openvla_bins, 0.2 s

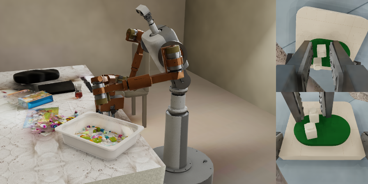R -195 176 1998, 20 81 -55, -97 8 -23, 63. L -179 168 1966, -8 90 42, -91 11 -39, 13. Base. Camera 871, 0 -94 -34

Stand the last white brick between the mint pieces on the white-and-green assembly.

128 128 128 128 128 128 173 128 123 126 127 128 127 43 128 128 128
